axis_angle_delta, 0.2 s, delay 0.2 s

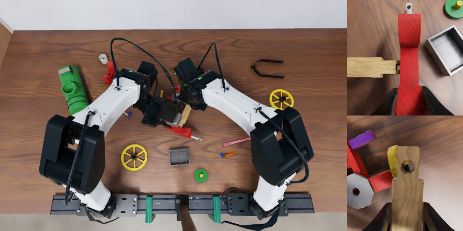R 373 -42 78, 27 2 -96, -41 -90 -14, 25. L 266 44 118, -26 -55 -79, -92 40 3, 20. Camera 56 27 794, 34 0 -94, 0 -100 0

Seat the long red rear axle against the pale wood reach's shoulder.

right position: -1.6 0.7 0.5; rotation: 0.58 -0.59 0.56 0.9; gripper: 2.2
left position: 0.1 0.1 -0.2; rotation: 0.05 -0.93 0.37 1.1; gripper: 0.5
